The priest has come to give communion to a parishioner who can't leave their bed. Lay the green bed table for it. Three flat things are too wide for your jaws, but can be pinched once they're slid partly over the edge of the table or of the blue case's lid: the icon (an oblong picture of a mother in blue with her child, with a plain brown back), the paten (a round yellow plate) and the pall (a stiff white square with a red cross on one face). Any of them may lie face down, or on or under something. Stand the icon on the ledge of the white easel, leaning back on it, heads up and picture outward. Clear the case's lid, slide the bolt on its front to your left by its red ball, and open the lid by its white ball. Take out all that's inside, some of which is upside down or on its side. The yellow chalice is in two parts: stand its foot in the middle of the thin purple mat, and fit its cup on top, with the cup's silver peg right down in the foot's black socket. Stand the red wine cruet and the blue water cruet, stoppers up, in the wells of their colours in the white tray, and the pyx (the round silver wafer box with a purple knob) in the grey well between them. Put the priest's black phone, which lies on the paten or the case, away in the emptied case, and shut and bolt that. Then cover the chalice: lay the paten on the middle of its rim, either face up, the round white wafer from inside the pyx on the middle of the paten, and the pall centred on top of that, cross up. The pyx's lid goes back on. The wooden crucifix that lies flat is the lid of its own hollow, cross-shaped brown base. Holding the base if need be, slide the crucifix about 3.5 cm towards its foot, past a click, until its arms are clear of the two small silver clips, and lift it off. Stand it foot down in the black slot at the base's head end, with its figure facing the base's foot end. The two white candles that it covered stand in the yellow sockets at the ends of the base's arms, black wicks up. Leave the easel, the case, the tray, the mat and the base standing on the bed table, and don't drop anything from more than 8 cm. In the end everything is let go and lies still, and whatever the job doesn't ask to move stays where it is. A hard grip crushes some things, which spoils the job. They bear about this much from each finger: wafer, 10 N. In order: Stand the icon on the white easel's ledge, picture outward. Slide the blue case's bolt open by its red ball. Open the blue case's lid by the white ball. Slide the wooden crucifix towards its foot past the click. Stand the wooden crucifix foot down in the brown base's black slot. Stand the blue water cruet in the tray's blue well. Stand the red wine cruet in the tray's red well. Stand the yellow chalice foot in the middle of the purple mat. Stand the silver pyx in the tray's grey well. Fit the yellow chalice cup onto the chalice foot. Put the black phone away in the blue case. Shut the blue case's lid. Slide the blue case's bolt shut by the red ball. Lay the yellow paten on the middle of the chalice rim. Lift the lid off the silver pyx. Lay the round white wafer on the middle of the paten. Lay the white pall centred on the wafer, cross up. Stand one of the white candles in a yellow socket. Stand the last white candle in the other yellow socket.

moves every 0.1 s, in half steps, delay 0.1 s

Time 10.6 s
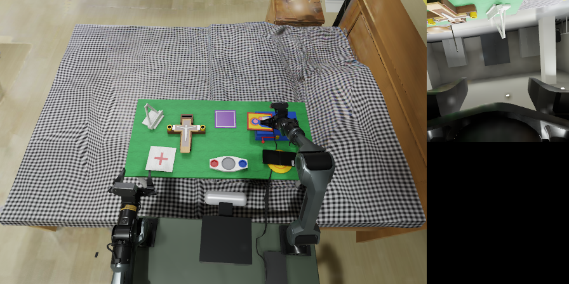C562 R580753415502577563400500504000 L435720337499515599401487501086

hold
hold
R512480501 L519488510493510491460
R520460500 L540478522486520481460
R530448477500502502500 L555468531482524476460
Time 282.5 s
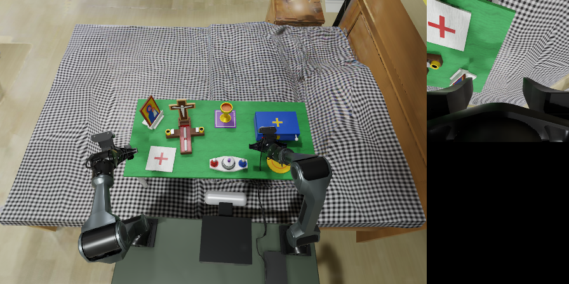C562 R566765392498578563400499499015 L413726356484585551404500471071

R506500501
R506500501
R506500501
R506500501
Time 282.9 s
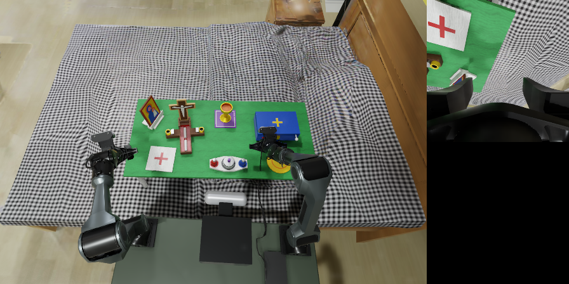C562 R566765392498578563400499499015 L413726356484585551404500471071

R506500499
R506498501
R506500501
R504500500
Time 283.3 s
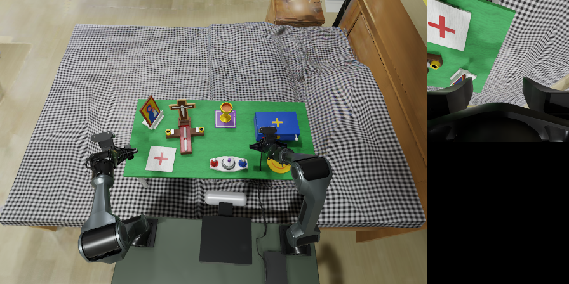C562 R567765391498578563400499499015 L413726356484585551404500471071

R504500500
R504500502
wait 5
R502500500502502500520
R502498500502500500520
R496500498500500500511
R483504496
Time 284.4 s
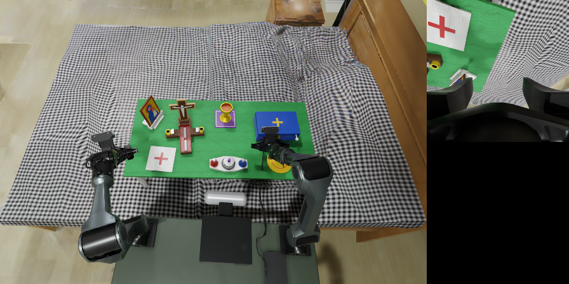C562 R569764392501576564400500501034 L413726356484585551404500471071

R483504496
R485502495
R485502495
R486502497
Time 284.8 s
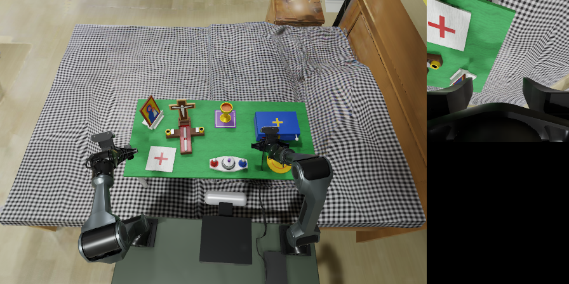C562 R569764392501577564400500502034 L413726356484585551404500471071

R487492487
R492482479
R495476470
R498478464
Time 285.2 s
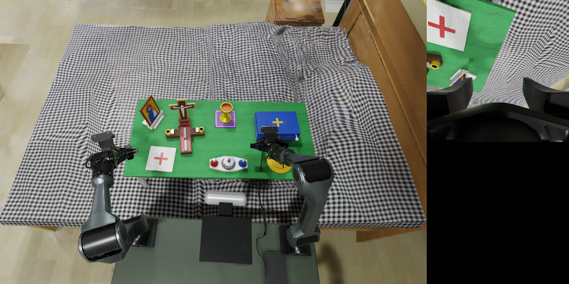C562 R568761391500576565400500500034 L413726356484585551404500471071

R497490470
R498502480
R497510486494498501500
R497512486494498501500
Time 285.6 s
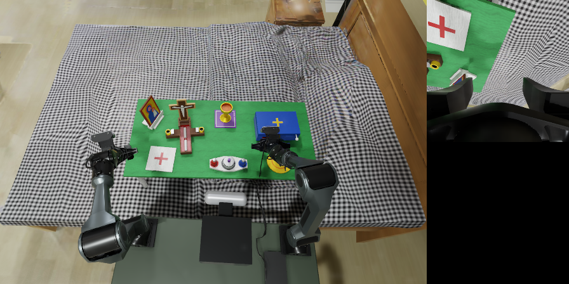C562 R568758389500575566400500500034 L413726356484585551404500471071

R497512488494498503500
R497512488
R497512490
R499508494
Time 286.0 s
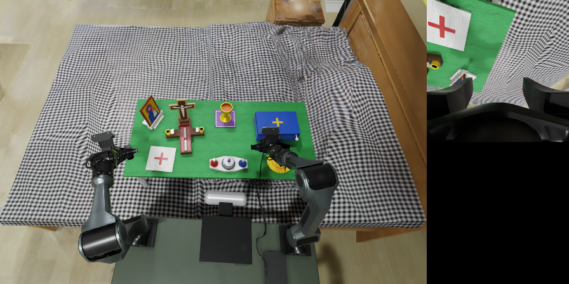C562 R567758388499576565400499499034 L413726356484585551404500471071

R502504498
hold
hold
hold
R502476500504498500532
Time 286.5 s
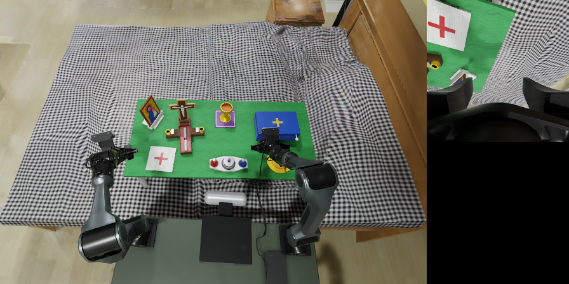C562 R567759387499577564400499499034 L413726356484585551404500471071

R502452500508496501532
R502414500514490503518
R502390500516484502500
R502378496516476498500
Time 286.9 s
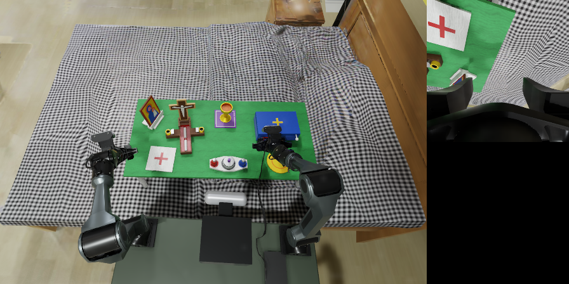C562 R567750387495574567400497497065 L413726356484585551404500471071

R501376492511468493500
R501396490503462486500
R503416490496462482500
R505450489488464479500
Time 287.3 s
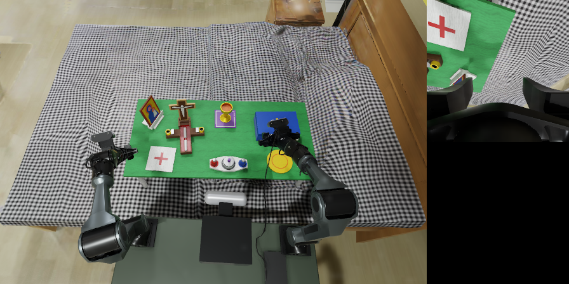C562 R568732386485571569402501478065 L413726356484585551404500471071

R503474490484466477500
R503496490478468476500
R503512492476470478500
R503532494470472479500
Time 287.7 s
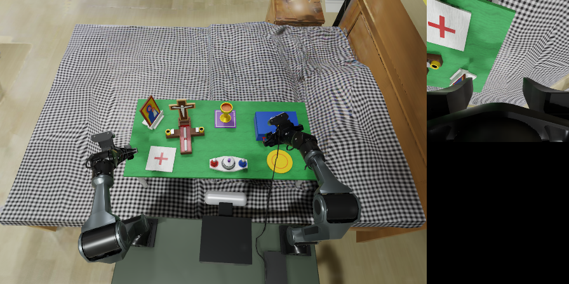C562 R569728383483579559409510459065 L413726356484585551404500471071

R501544494468472481500
R499554492466474481500
R499560492464476483500
R497570490462476484500
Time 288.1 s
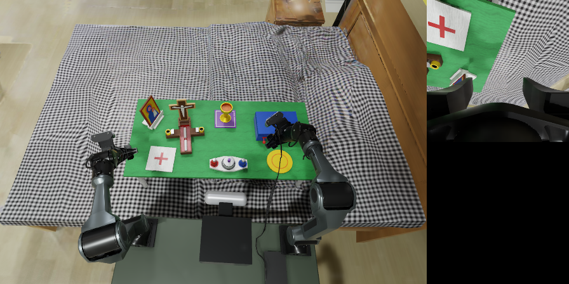C562 R571734381486590541418512444065 L413726356484585551404500471071

R493576489460476484500
R489582487460476486500
R489578487465480487500
R489564487469484491500
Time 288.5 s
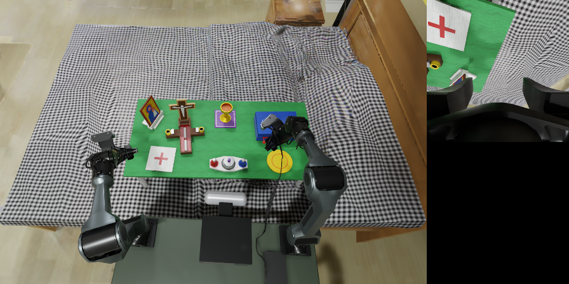C562 R572746381491597522426508434065 L413726356484585551404500471071

R488552485475488494500
R488542485478490496500
R488536485480490498500
R488530483482490498500
